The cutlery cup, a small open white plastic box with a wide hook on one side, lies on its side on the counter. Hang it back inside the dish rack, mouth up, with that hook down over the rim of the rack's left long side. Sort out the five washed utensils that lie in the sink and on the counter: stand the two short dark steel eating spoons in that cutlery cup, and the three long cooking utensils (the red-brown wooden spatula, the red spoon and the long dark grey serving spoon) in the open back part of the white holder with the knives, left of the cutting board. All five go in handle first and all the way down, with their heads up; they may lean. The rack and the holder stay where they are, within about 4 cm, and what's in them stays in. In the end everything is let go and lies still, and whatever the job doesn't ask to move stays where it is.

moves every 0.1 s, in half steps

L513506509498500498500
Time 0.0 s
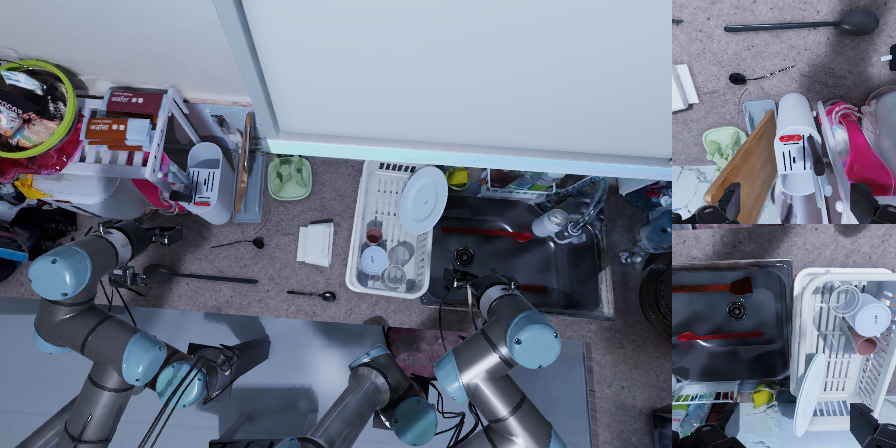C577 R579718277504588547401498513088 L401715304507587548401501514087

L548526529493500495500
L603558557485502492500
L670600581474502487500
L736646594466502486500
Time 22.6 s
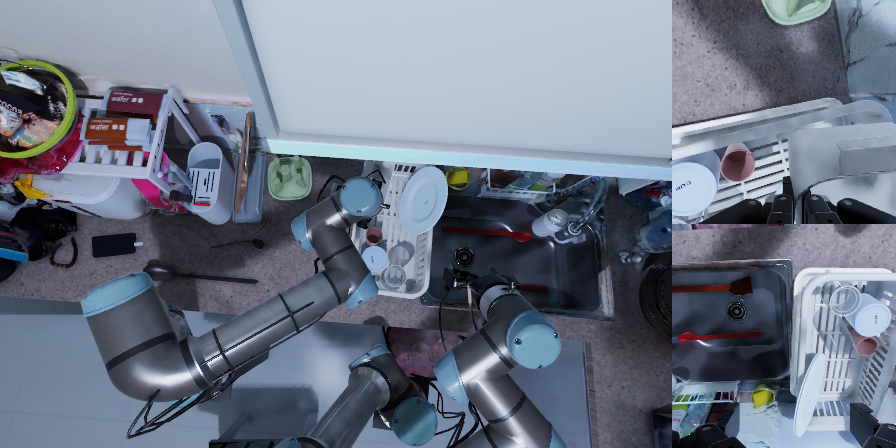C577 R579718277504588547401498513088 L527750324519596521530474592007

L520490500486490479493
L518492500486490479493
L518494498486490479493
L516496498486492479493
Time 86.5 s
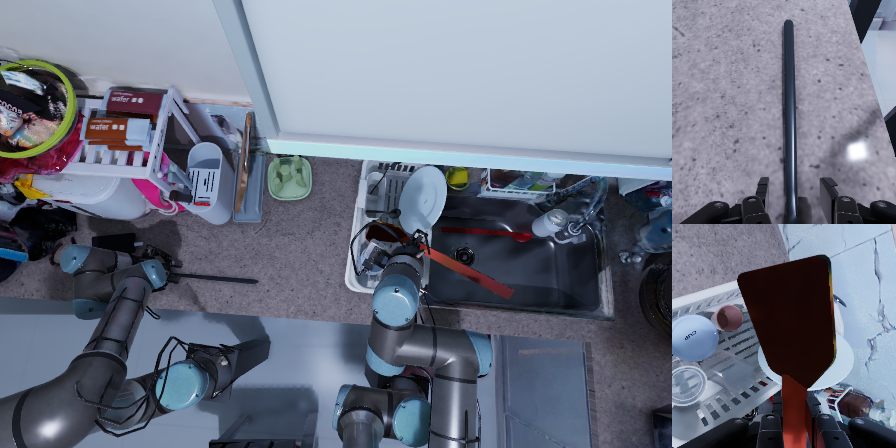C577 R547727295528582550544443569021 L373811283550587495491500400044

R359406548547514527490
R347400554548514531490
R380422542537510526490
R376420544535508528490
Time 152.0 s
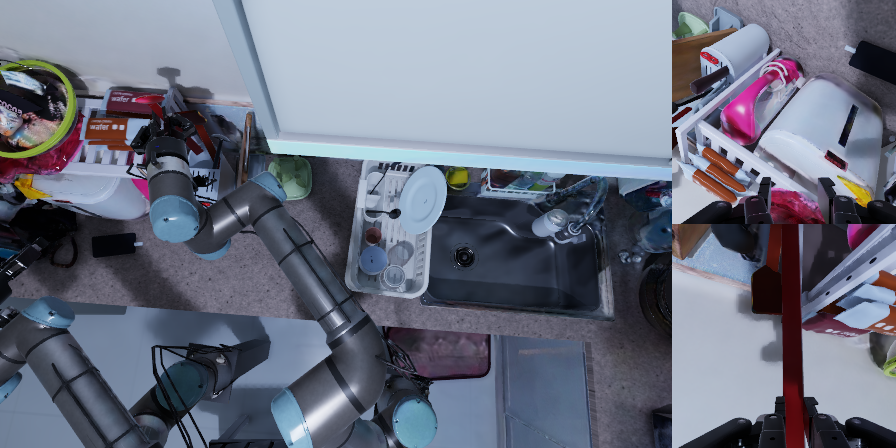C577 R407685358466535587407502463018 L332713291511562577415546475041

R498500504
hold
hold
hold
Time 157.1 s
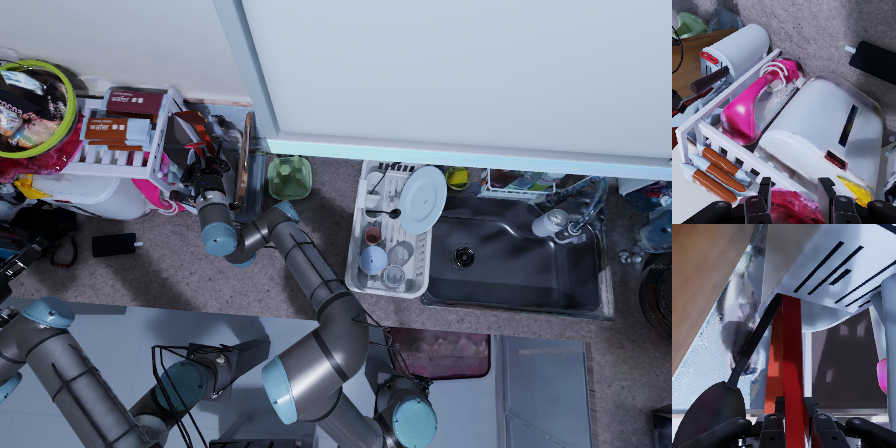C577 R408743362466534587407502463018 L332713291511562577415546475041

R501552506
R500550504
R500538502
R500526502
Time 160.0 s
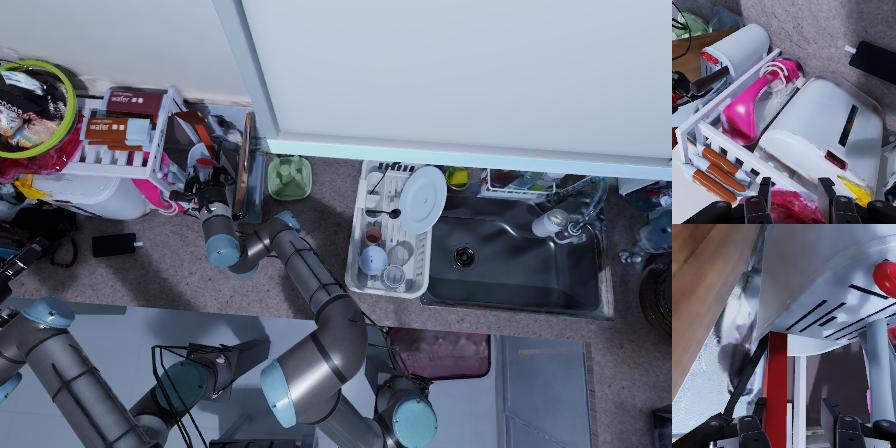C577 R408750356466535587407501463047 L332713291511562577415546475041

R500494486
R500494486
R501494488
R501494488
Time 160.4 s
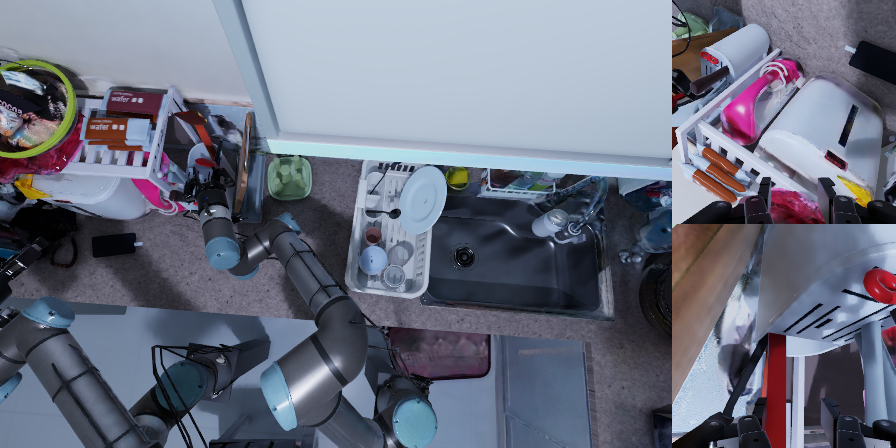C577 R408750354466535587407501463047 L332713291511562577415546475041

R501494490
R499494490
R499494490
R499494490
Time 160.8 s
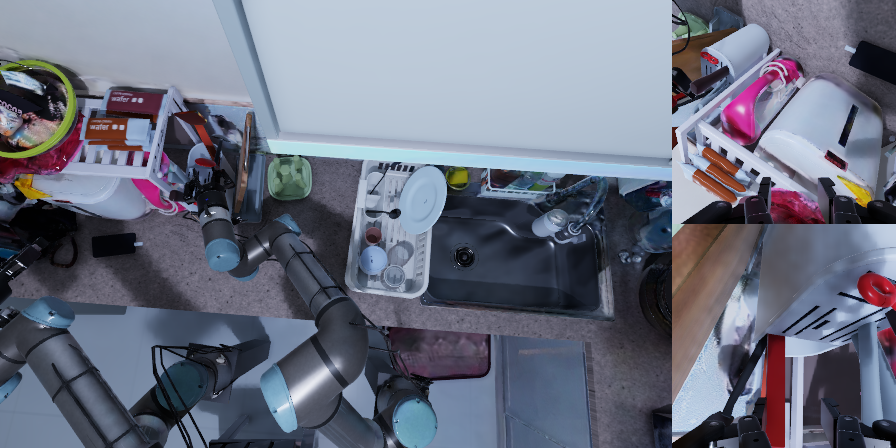C577 R408750353466535587407501463047 L332713291511562577415546475041

R499494490
R501494490
R501494490
R501494490
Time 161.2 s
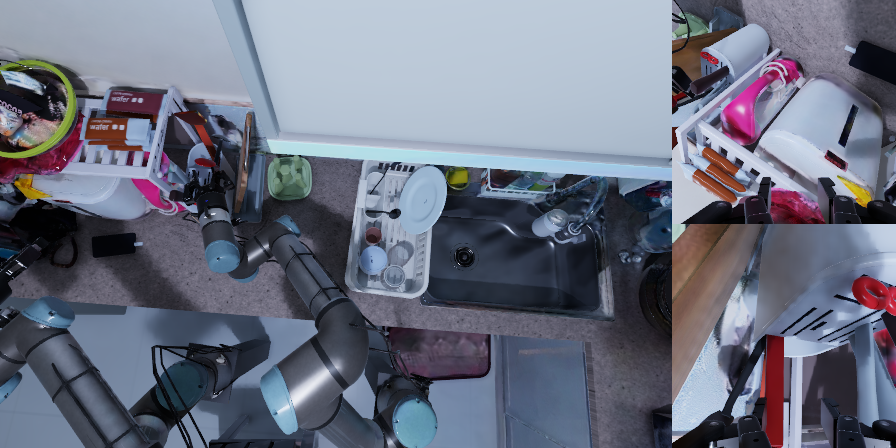C577 R408750352466535587407501463047 L332713291511562577415546475041

R501494492
R499494494
R500494496
R500494496
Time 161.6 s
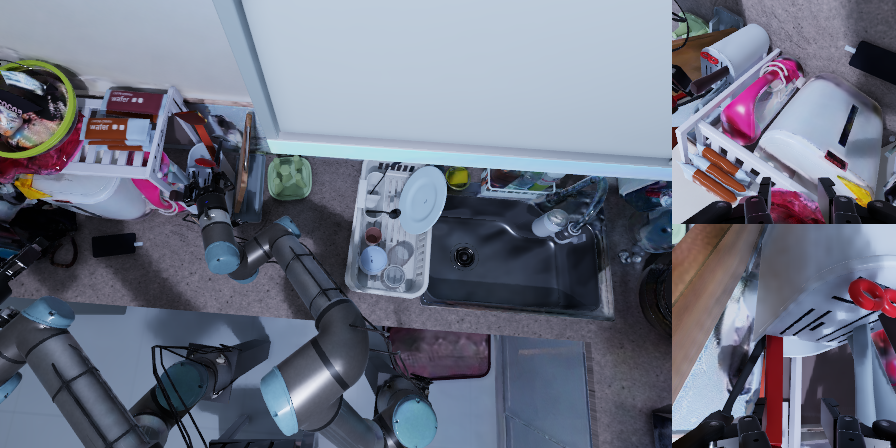C577 R408750352466535587407501463047 L332713291511562577415546475041

R500494498
R500496498
hold
hold
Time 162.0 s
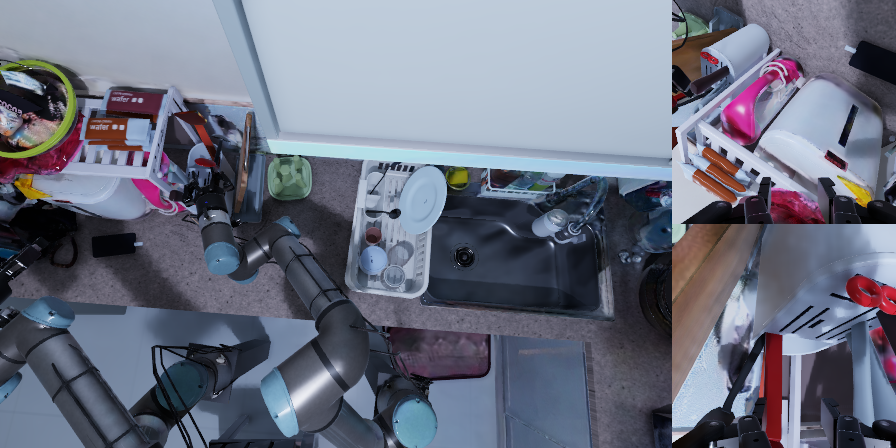C577 R408749351466535587407501463047 L332713291511562577415546475041

hold
R506484481
R520440431
R545388366
R571352307
R563376332
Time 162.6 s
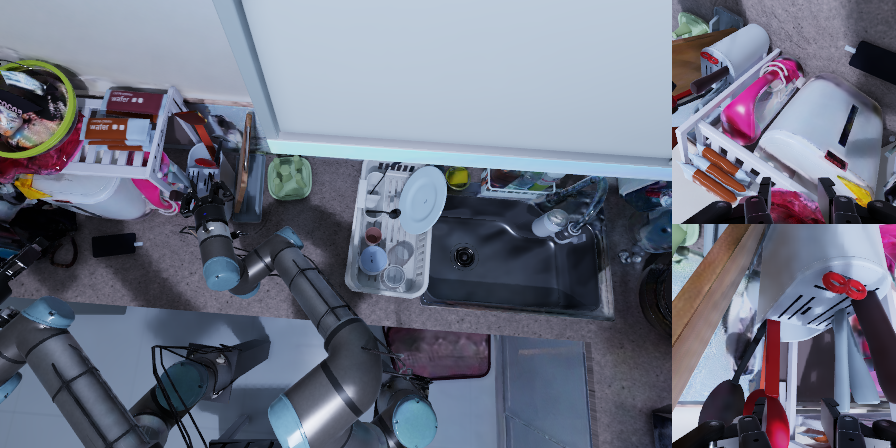C577 R411740341466535587407501463047 L332713291511562577415546475041

R574384322
R566412352
R550440392
R534464430
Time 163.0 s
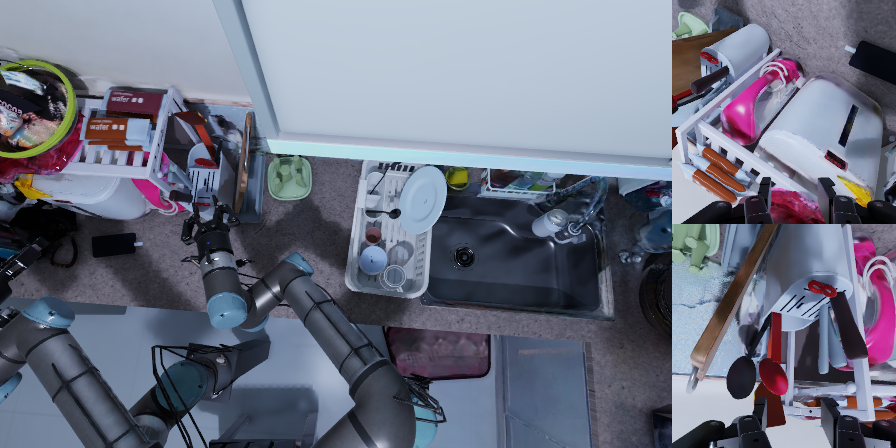C577 R420725320466535587407501463047 L332713291511562577415546475041

R520482464
R510494483
R503498494
hold
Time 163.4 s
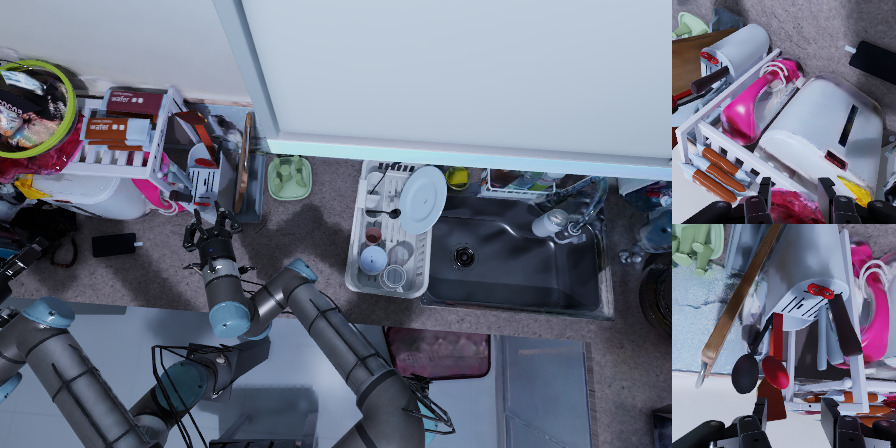C577 R422724316466535587407501463047 L332713291511562577415546475041

hold
hold
hold
hold
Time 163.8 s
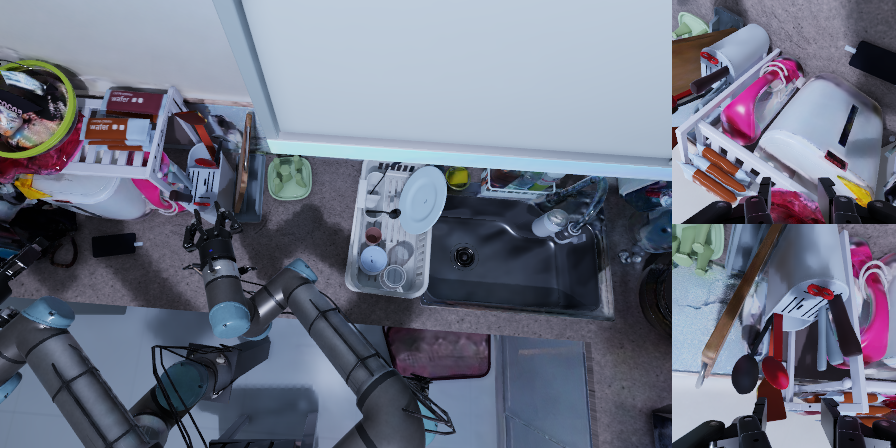C577 R422724316466535587407501463047 L332713291511562577415546475041

hold
hold
hold
hold
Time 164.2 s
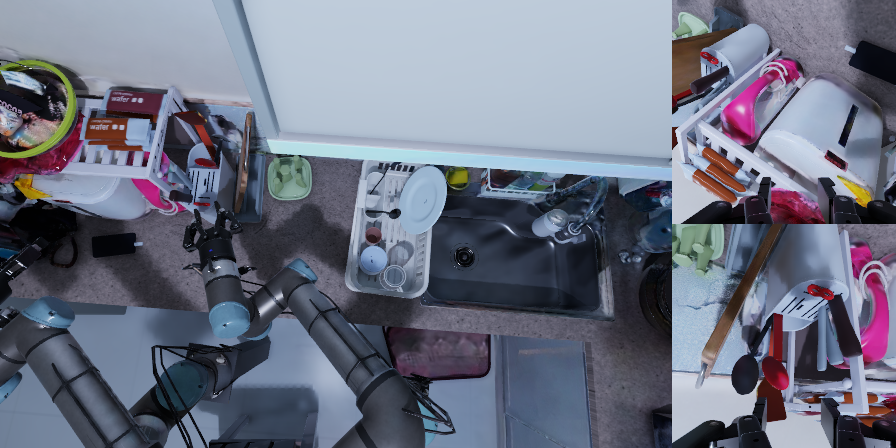C577 R422724316466535587407501463047 L332713291511562577415546475041

hold
hold
hold
hold
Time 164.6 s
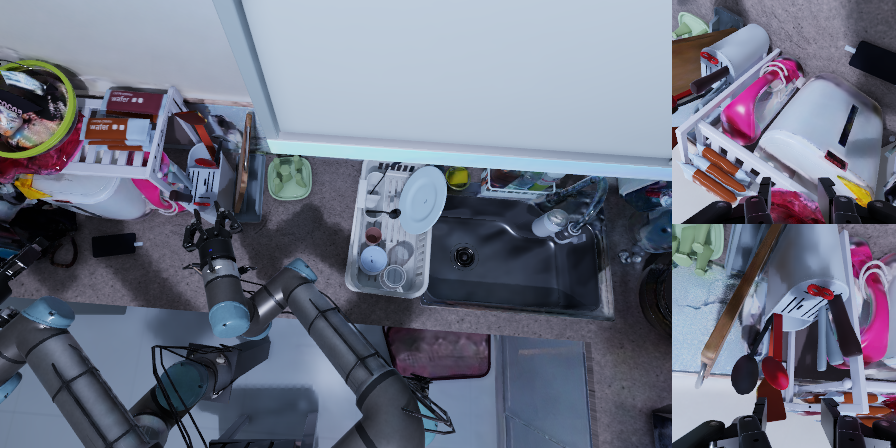C577 R422724316466535587407501463047 L332713291511562577415546475041

done
